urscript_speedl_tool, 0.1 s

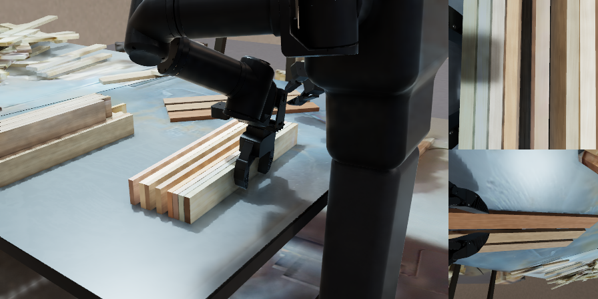R 217 460 1518, -52 60 61, -15 -76 63, 35. L 66 539 1035, -9 99 5, 54 0 84, 94. Camera 533, 0 39 92, 100 0 0

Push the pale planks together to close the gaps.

speedl(in_tool([0.008, 0.027, -0.028, 0.00, 0.00, 0.00]), a=5) # right
rq_move(158) # right
speedl(in_tool([0.056, 0.000, 0.007, 0.00, 0.00, 0.00]), a=5) # left
rq_move(0) # left
